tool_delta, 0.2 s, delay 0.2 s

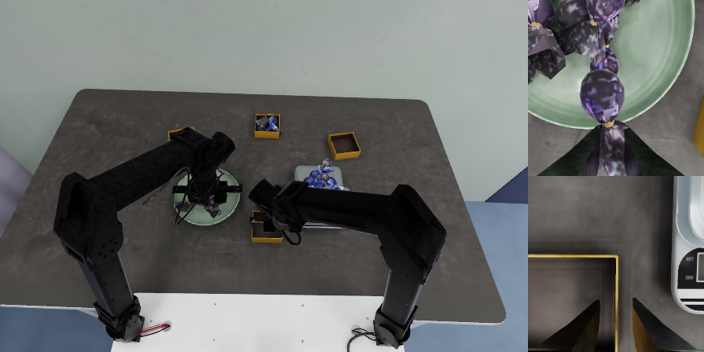R 53 798 367, 2 96 28, 100 -1 -2, 24. L -137 734 397, -1 100 -1, 100 1 1, 17. Camera 827, 0 83 55, 100 0 0

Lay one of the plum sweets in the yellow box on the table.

R508501473500500500501 L500500500500500500486
